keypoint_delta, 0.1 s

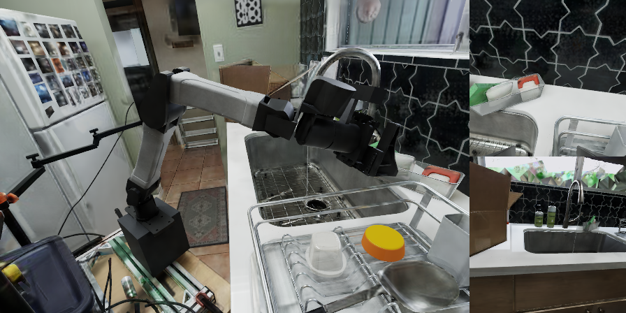R 270 265 431, 92 35 17, 19 -4 -98, 74. Camera 687, -6 43 90, 99 13 0

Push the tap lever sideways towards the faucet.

R502493537504495497502494497
